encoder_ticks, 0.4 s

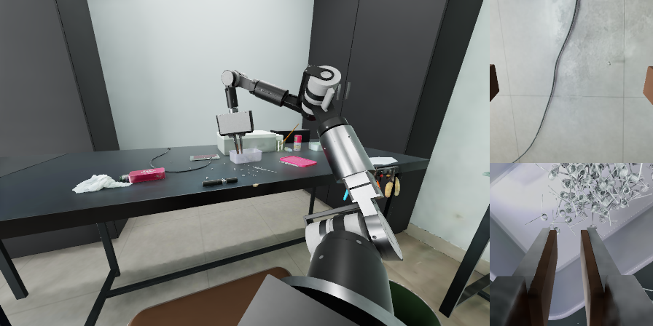R joints 55 62 -50 -47 130 118 70, 512 -613 47, -10 -10 -99, -91 -40 13, 11. L joints -44 39 4 -116 -113 100 -24, 492 470 -85, 28 4 -96, -64 -74 -21, 74. Torso joints 135. Base. Head -56 17. Camera 96 -35 208, 54 -79 -29, -83 -56 0
2678,2758,1483,1516,3522,3388,2847,11,1544,2497,2089,731,760,3189,1775,74,135,0,0,2048,1410,2243

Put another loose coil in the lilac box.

2673,2789,1488,1571,3522,3417,2830,28,1544,2497,2089,731,760,3189,1775,74,135,0,0,2048,1411,2243
